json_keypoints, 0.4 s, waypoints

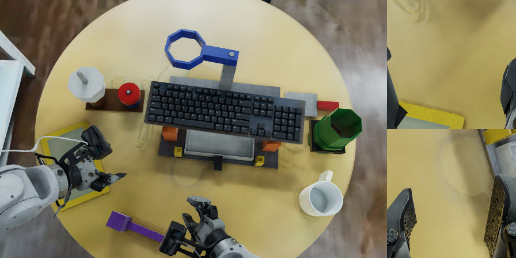R 279 39 102, 58 60 -55, 80 -28 53, 51. L 352 248 150, 50 -50 -71, -71 -71 0, 70. Camera 221 22 918, 31 5 -95, 16 -99 0
{"right": {"points": [210.2, -32.9, 169.0, 250.8, 49.1, 83.6, 307.8, 29.3, 121.4]}, "left": {"points": [292.3, 307.3, 235.7, 320.2, 215.9, 150.3, 384.0, 279.7, 150.6]}}

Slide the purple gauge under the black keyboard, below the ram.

{"right": {"points": [175.4, -5.3, 180.7, 169.3, 96.0, 107.0, 239.4, 79.1, 113.6]}, "left": {"points": [292.2, 307.3, 235.8, 320.0, 215.8, 150.3, 384.0, 279.7, 150.5]}}
